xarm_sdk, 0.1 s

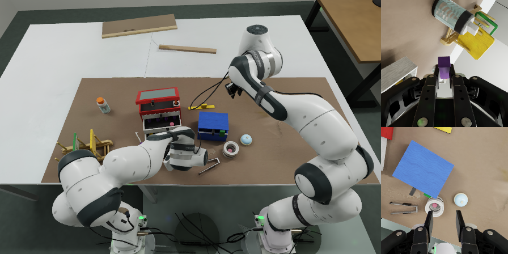R 494 -162 359, 3 1 -100, 42 -91 0, 35. L 322 282 130, 31 86 -40, -39 50 77, 18. Camera -143 49 1130, 51 0 -86, 0 -100 -1
right.set_servo_cartesian([494.5, -162.4, 359.1, 179.9, -1.8, 24.5])
right.set_gripper_position(341)
left.set_servo_cartesian([321.9, 281.8, 130.5, 117.1, 29.6, 174.3])
left.set_gripper_position(172)

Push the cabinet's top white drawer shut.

right.set_servo_cartesian([494.4, -162.4, 359.2, 179.9, -1.8, 24.5])
right.set_gripper_position(345)
left.set_servo_cartesian([333.0, 349.5, 119.4, 134.1, 41.8, 192.6])
left.set_gripper_position(1)
